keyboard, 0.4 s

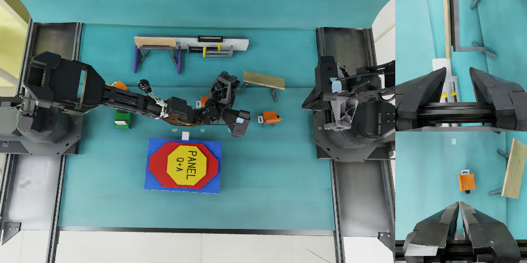R 276 649 216, -47 88 2, 3 0 100, 0. L 119 775 316, 61 51 61, -15 83 -54, 29. Camera 869, 0 97 22, 100 0 0

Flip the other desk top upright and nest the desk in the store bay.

L> r3
